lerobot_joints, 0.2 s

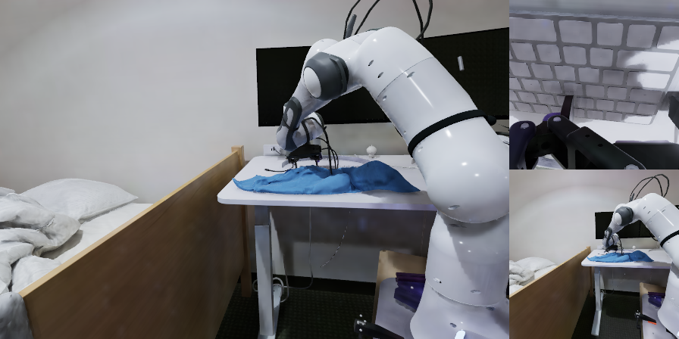R joints -18 39 -35 -95 -2 151 34, 607 485 10, 51 0 -86, -24 96 -14, 88. Camera -525 116 300, 84 48 -24, 49 -87 -5
{"j1.pos": -18.4, "j2.pos": 39.0, "j3.pos": -34.7, "j4.pos": -95.5, "j5.pos": -1.8, "j6.pos": 151.3, "j7.pos": 34.3, "grip.pos": 100}

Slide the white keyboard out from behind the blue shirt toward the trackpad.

{"j1.pos": -18.4, "j2.pos": 38.1, "j3.pos": -34.8, "j4.pos": -96.4, "j5.pos": -2.0, "j6.pos": 151.1, "j7.pos": 33.8, "grip.pos": 100}
